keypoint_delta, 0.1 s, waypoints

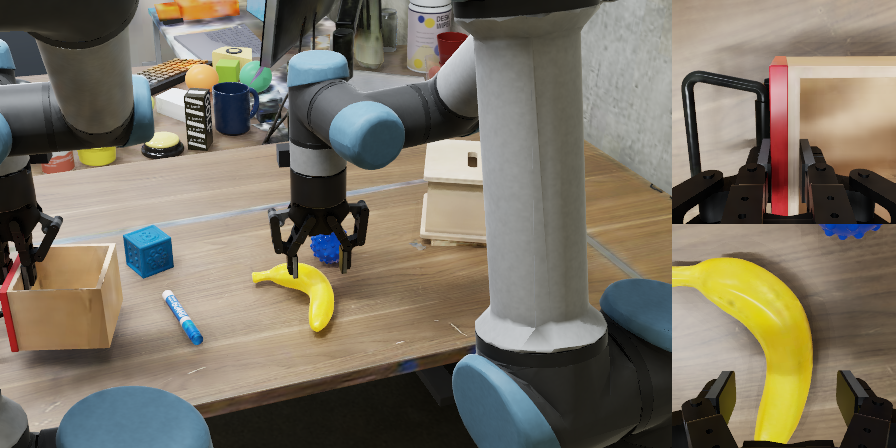R -21 649 1065, 0 100 0, 98 0 20, 60. L -403 602 963, 0 100 0, 100 0 6, 14. Camera 714, 0 48 88, 100 0 0

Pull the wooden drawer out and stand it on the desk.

R500516500502501501502500500 L500515499486500499514500501
